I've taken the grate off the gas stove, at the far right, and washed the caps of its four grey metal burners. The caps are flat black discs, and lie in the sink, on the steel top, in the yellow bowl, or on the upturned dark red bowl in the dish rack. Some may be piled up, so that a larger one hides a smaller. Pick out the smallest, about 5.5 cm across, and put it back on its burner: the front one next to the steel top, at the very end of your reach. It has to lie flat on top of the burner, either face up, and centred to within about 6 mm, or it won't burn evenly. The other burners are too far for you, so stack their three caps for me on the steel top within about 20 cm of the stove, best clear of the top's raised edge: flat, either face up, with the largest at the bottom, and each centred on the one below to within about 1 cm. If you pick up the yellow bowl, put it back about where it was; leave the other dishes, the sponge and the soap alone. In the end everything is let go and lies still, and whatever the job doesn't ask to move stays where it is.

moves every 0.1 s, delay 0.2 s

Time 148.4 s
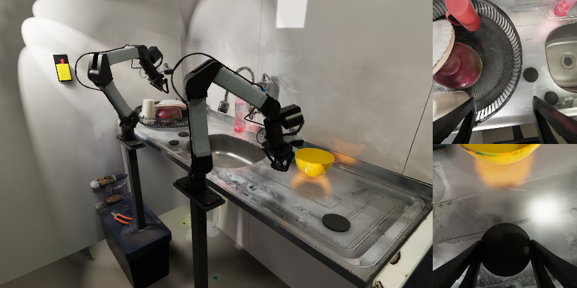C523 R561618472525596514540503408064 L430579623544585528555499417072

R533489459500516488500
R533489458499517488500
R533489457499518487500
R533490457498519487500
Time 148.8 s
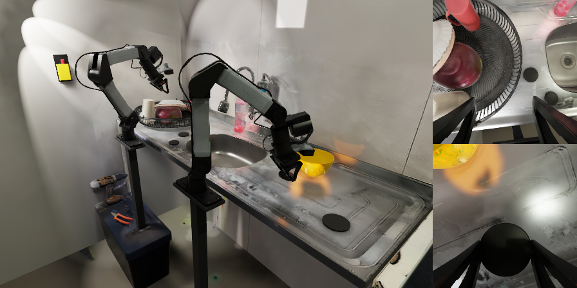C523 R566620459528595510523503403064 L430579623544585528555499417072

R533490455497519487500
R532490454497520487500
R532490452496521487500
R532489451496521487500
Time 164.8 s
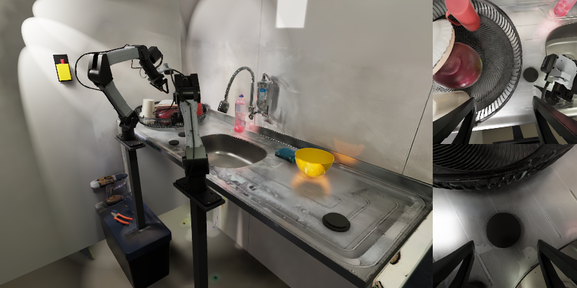C523 R455624602492583554599499516082 L430579623544585528555499417072

R501499504
R501500503
R501500503
hold
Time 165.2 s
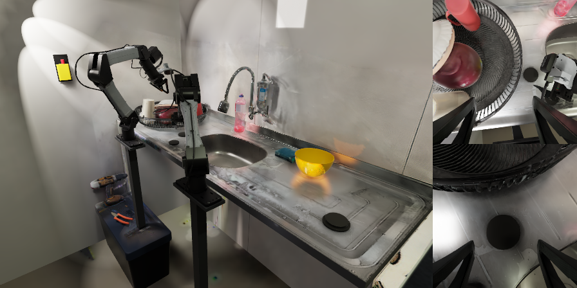C523 R455623603491583555599499517082 L430579623544585528555499417072

hold
hold
hold
hold
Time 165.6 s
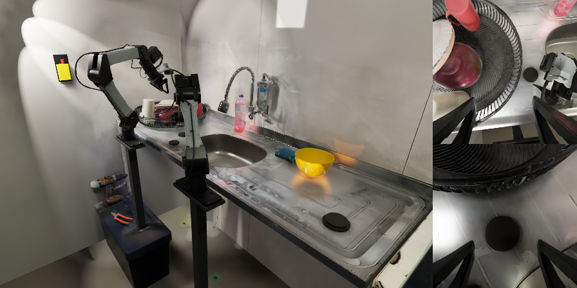C523 R456623604491583556598499518082 L430579623544585528555499417072

R497506504500500501495
R495513508500500500495
R495520509500500500494
R495522506
R496518503
R497512503
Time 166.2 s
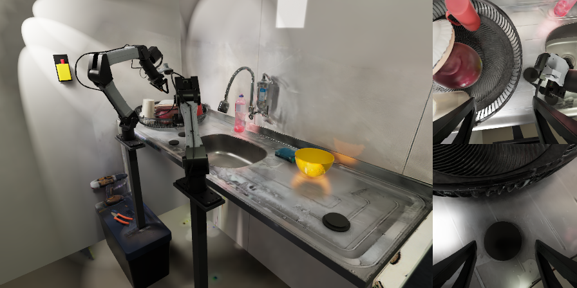C523 R455628606491583556598499518074 L430579623544585528555499417072

R497507503
R497506503
R497507502
R498510500
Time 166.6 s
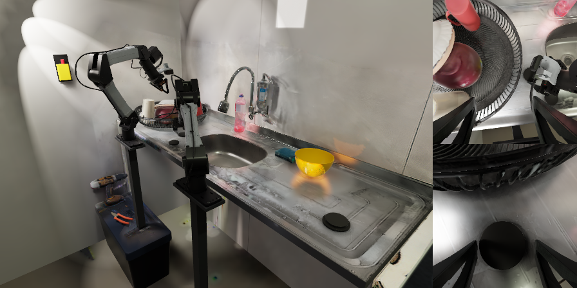C523 R455632607491582556598499518074 L430579623544585528555499417072

R499511499
R499509498
R499508497
R499508496
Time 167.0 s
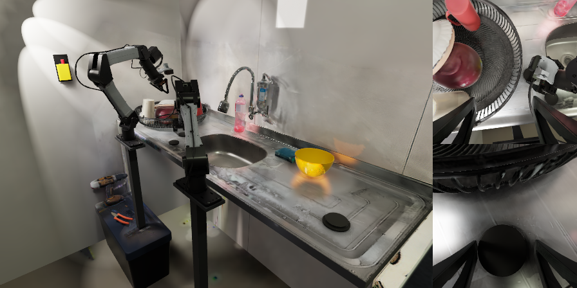C523 R455633608490582557598499518074 L430579623544585528555499417072

R499508495498500500495
R499508495498500500495
R500509495498501500494
R500508495498501500494
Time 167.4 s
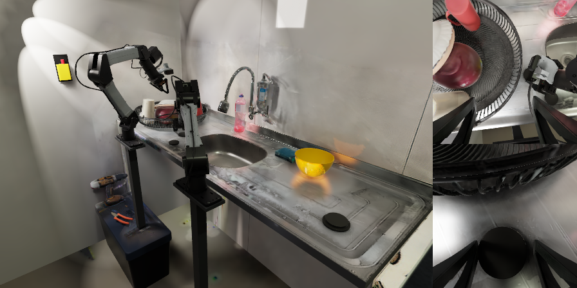C523 R455633608490581557598499518070 L430579623544585528555499417072

R500505497498501500494
R499503498499500500494
R500503497499500500494
R500503498499500500494
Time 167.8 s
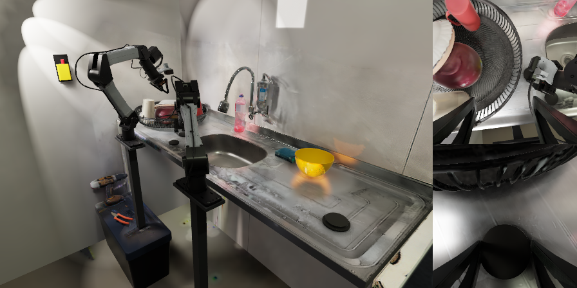C523 R454634608490582557598500518063 L430579623544585528555499417072

R500503497498500500495
R500503497498500500495
R500503497498500500507
R500503497
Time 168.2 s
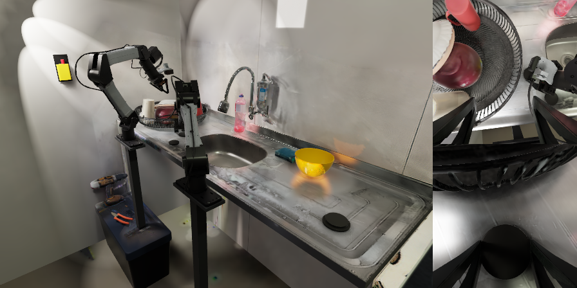C523 R454634608490581557598500518062 L430579623544585528555499417072

R500503497
R500503497
R501503498
R500503498
R501503498
R501502498
R500502498
R500502498
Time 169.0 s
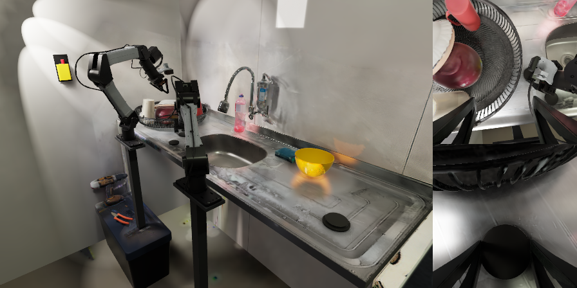C523 R454634608490582557598500518062 L430579623544585528555499417072

R500502498
R500502498
R500502499
R500502499
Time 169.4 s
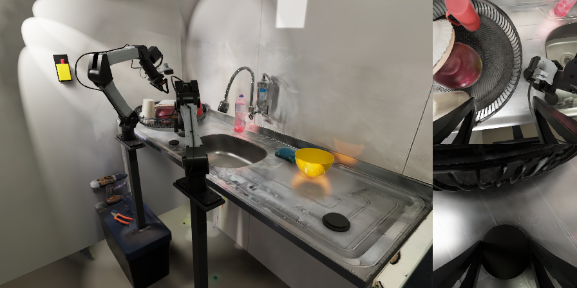C523 R454634608490582556598500518062 L430579623544585528555499417072

R500502499
R500502499
R500502499
R500502499
R500502499
R500502499
R500502499
R500502499
R500502499
R500502499
R500502499
R500489499
R500476498
R502467490500501499500
R504460482501502500500
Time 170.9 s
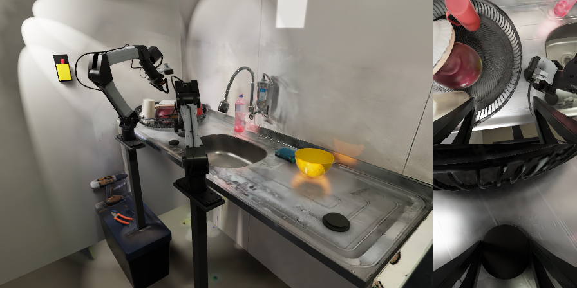C523 R454634607490583555598500518062 L430579623544585528555499417072

R506457471502504500500
R509453465503505500500
R510450468506506500500
R510449474509507501500
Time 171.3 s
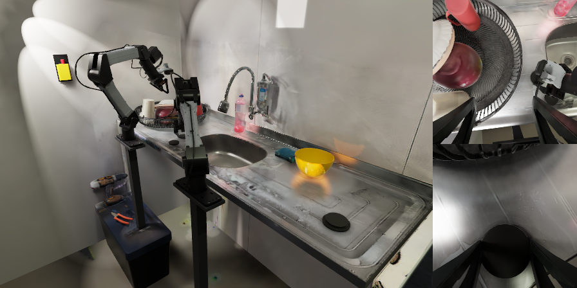C523 R456634595492589546599500516062 L430579623544585528555499417072

R511447478512507501500
R511446481514508502500
R510446484516508502500
R510446487517508502500
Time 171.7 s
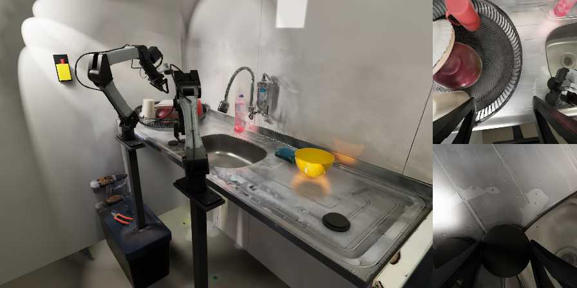C523 R460633577497593537599499511062 L430579623544585528555499417072

R510448489518508502500
R511450490518509502500
R513453489518509502500
R513455489518509502500
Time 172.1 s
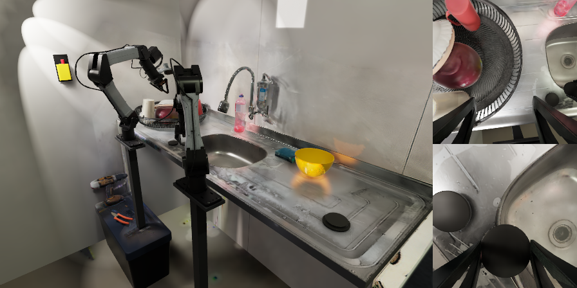C523 R464631562500594535600498505062 L430579623544585528555499417072

R515457489518510502500
R516459490518511501500
R518461490518511501500
R521464490517512501500
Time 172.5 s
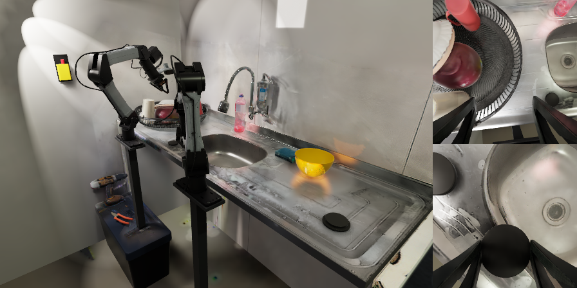C523 R468629549503594534600497498062 L430579623544585528555499417072

R523466490517513501500
R525467490517514501500
R529469489516515501500
R531471489515515500500
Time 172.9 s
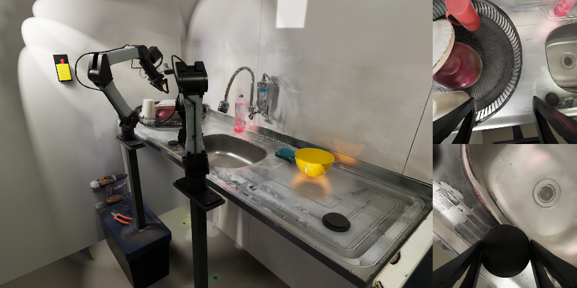C523 R474627537507594535599496488062 L430579623544585528555499417072

R532473488515515500500
R534476488514516499500
R535477488514516499500
R537477490514517498500
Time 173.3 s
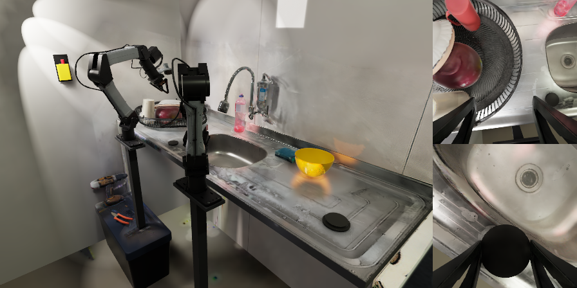C523 R483626526512593534597497475062 L430579623544585528555499417072

R538478490514517498500
R540478491513517497500
R541479491513517496500
R541479491512517496500
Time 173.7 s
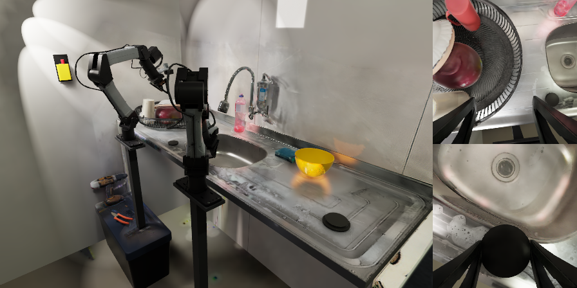C523 R493626517518593532591497458062 L430579623544585528555499417072

R542479491512517495500
R538479494512515495500
R538480494512514494500
R540479493511514494500
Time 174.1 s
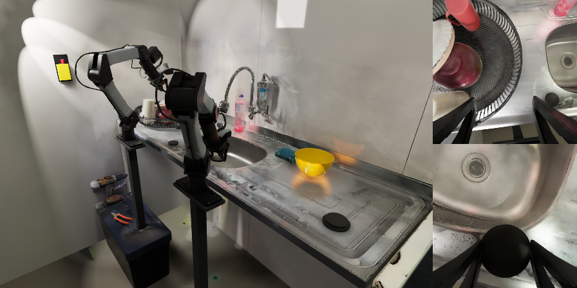C523 R505626509525593528580497440062 L430579623544585528555499417072

R535479497511511494500
R535478496511511493500
R537477494511512493500
R533477497511510492500
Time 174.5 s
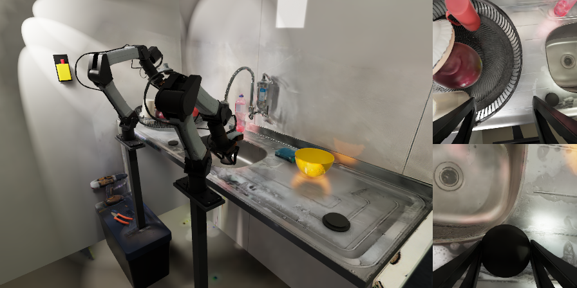C523 R514625501529593523569496427062 L430579623544585528555499417072

R536477495511510492500
R538476494510511491500
R536475496510510491500
R539473495510510490500
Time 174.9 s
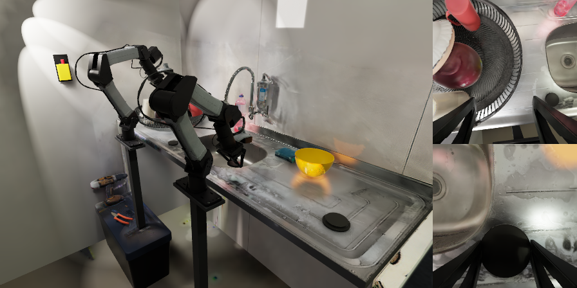C523 R522625494532593518556497417062 L430579623544585528555499417072

R542471493510511489500
R542470496510510489500
R544469494509510488500
R546469491508510487500
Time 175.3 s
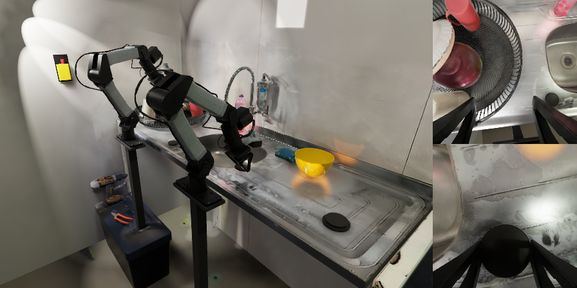C523 R529625486533594512541497409062 L430579623544585528555499417072

R545470491508510487500
R547469488507510486500
R549469486507510485500
R550469484506510484500
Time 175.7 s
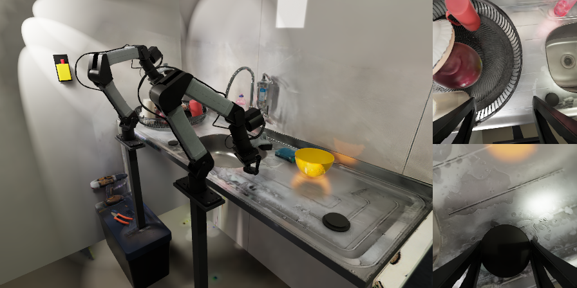C523 R536624479533594507529497404062 L430579623544585528555499417072

R552469481506510483500
R554469480505510483500
R556469477504511482500
R557469475504510481500
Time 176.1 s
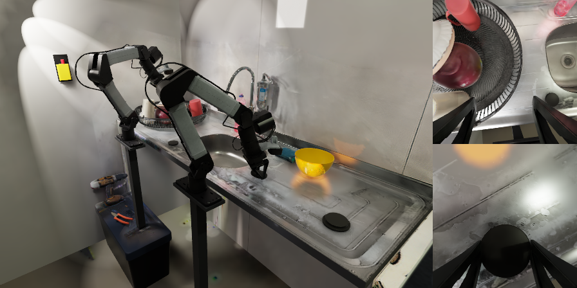C523 R543624470532595502513498401062 L430579623544585528555499417072

R556470472503509481500
R556471469502509481500
R557471468501508481500
R557471466500508480500
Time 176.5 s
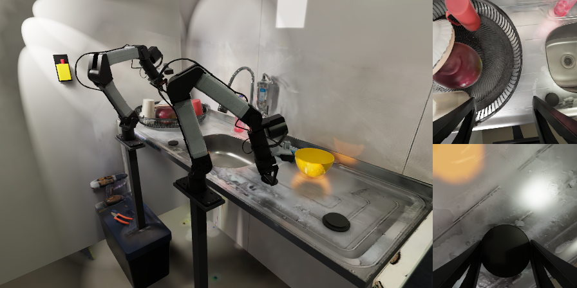C523 R551625459532595498498498400062 L430579623544585528555499417072

R556471464499508480500
R556472463499508480500
R555472461498507480500
R555472460497507480500
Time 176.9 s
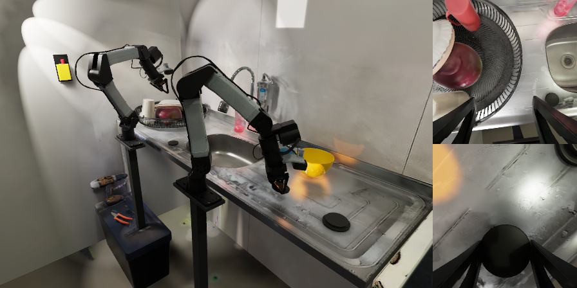C523 R559626448532595494486498401062 L430579623544585528555499417072

R555472458497507480500
R554471458496506481500
R552471459496506481500
R547469467495504481500
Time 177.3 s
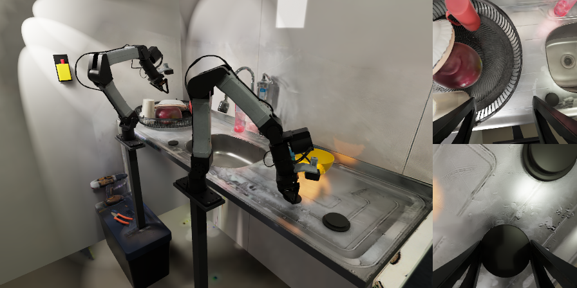C523 R566629437532594491475499403062 L430579623544585528555499417072

R543469471495503482500
R540469474495502482500
R539468474495502482500
R537468475494501483500
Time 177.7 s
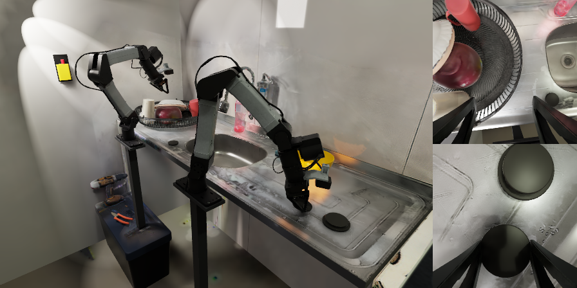C523 R571630430533594489469499405062 L430579623544585528555499417072

R536467478494501483500
R536467479494500483500
R534467479494501483500
R534467479494501483500
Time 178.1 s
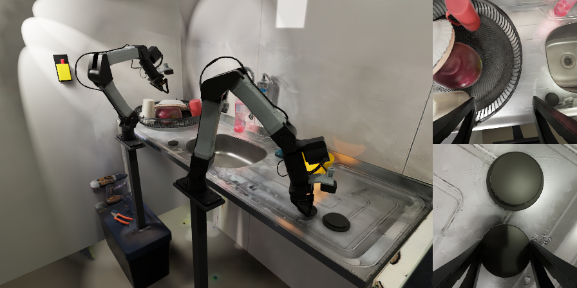C523 R573630426534593487467499406062 L430579623544585528555499417072

R534467479494501484500
R533467481494500484500
R532466483494500484500
R529466485494500484500
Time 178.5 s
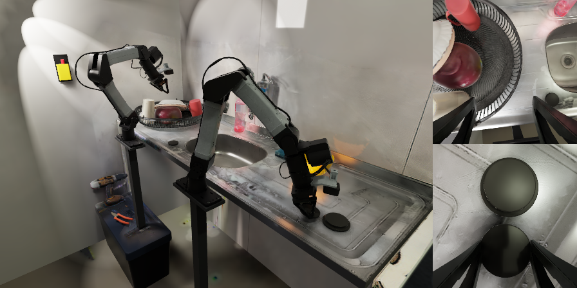C523 R575631424534593487465499406062 L430579623544585528555499417072

R528467486494499484500
R529466486494499484500
R529466486494499484500
R527468488495500485500
R521473491496500487500
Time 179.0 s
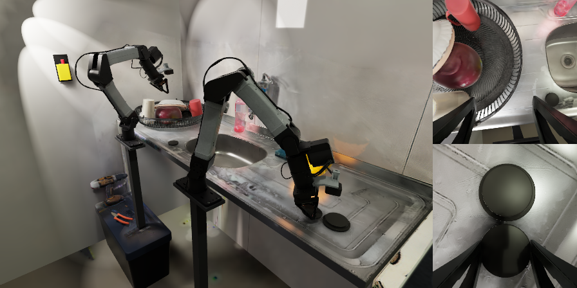C523 R577629422536592486465499406062 L430579623544585528555499417072

R514479495497499491500
R508487497498499494500
R504494499
hold
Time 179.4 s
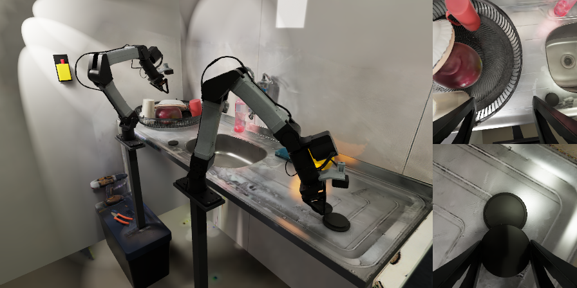C523 R582623420546587483466499406062 L430579623544585528555499417072

R499502500
R498502500
R498502500
R498502501
R499502501
R499502501
R499502501
R499502501
R499502501
R499502501
R499502501
R499501501
R499501501
R499501500
R506502498
R514503495
R521506493
R523510492
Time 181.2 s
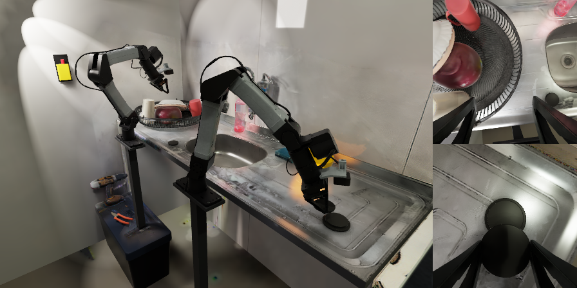C523 R583622420547586482466500406062 L430579623544585528555499417072

R517512495
R513514496
R511512496
R511512496
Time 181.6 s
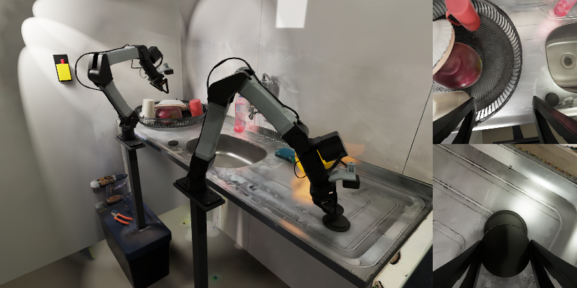C523 R589624418547587483466500406062 L430579623544585528555499417072

R510511496
R509510497
R509510497
R508511497
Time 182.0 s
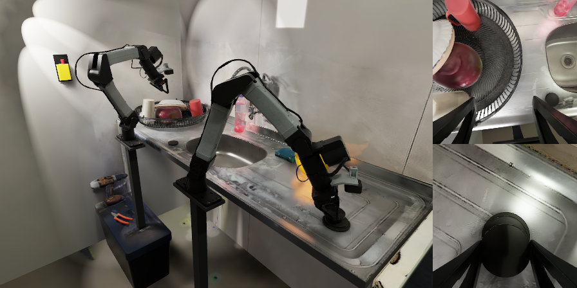C523 R590627417546587483466500406062 L430579623544585528555499417072

R507510497
R506508498
R505506498
R504506499
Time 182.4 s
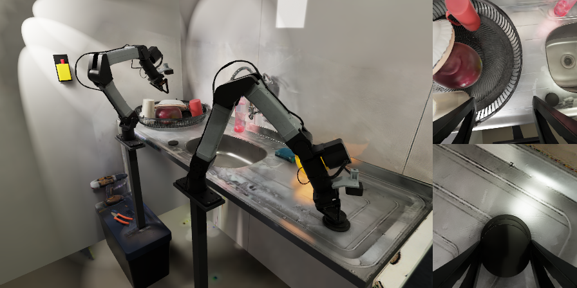C523 R591629417547587483466500406062 L430579623544585528555499417072

R504506499
R503506499
R503505499
R503502499
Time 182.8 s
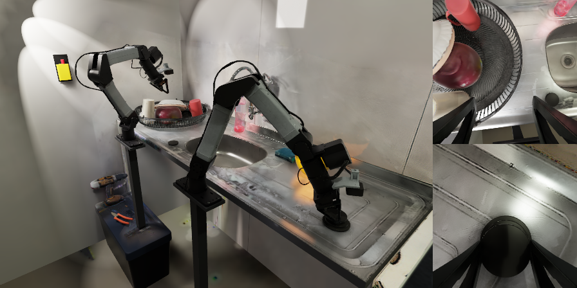C523 R591630417546587483466500406062 L430579623544585528555499417072

R503499499
hold
hold
hold
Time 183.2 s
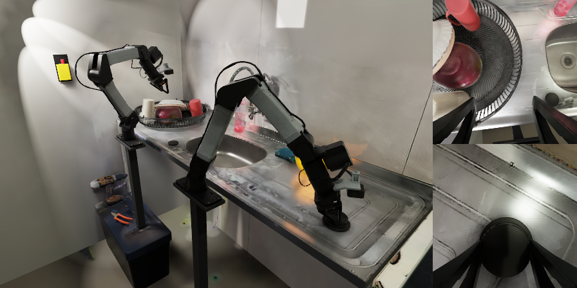C523 R592630417547587483466500406062 L430579623544585528555499417072

hold
R500500501500501500518
R500500500500501500518
R500500500500500500511
R498501500
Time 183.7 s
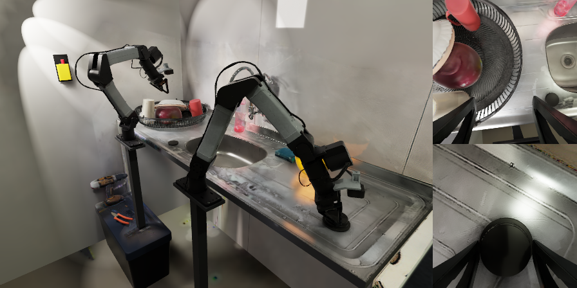C523 R592630417547586483466500406079 L430579623544585528555499417072

R498501500
R498501500
R497491500
R497481501
R493474510500498501500
R489467518500496501500
R482469531500492500500
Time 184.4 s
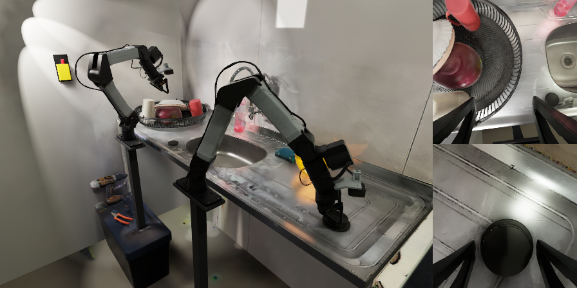C523 R592628417546587483466500406079 L430579623544585528555499417072

R477475538500490500500
R472486541500489502500
R469495542500488504500
R470498542500487503500
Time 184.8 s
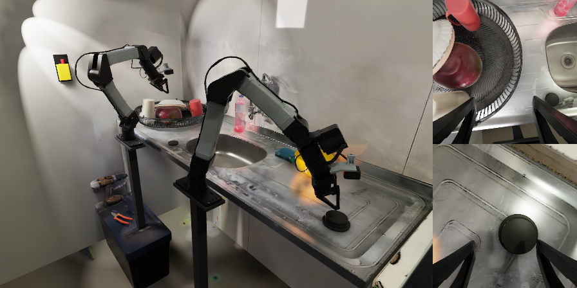C523 R589619427550585486473500404079 L430579623544585528555499417072

R470498541500487502500
R470497541500487501500
R471497541500486500500
R471498540500486500500
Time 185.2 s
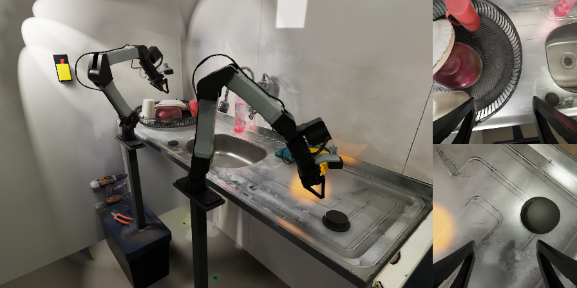C523 R582619440550586491485499401079 L430579623544585528555499417072

R472499540500486500500
R472500539500486499500
R472500539500486499500
R471500538501485499500
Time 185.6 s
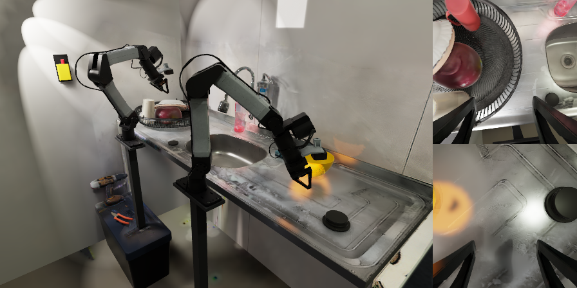C523 R574618453551586498498499400079 L430579623544585528555499417072

R472499538501485498500
R472500537501485498500
R470501537501484498500
R471502536501484497500
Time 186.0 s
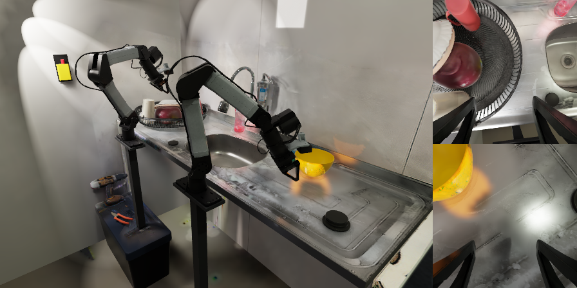C523 R566618466551586506513499401079 L430579623544585528555499417072

R471502535501484497500
R470502535501484496500
R470501535501484496500
R469501533501484496500
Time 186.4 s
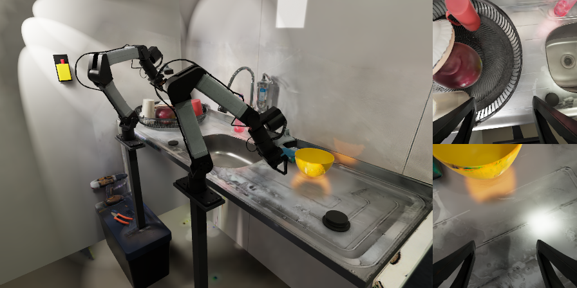C523 R557619478551584515530499404079 L430579623544585528555499417072

R469502531502484496500
R469503530502484496500
R469503529502485497500
R469503529502485497500
